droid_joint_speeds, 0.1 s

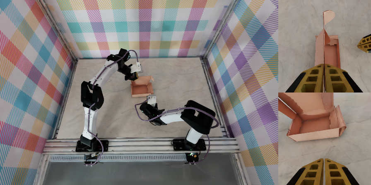R joints 58 96 34 16 38 44, 279 -54 54, 81 14 -57, 6 -98 -16, 0. L joints -24 126 119 -63 33 57, 419 19 167, 3 -61 -79, -100 -6 0, 1. Camera -162 0 963, 50 0 -86, -1 -100 -1

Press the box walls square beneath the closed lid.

[0.00, 0.00, 0.00, 0.00, 0.00, 0.00, 1.00, -0.01, 0.00, 0.03, -0.06, -0.03, 0.02, 1.00]
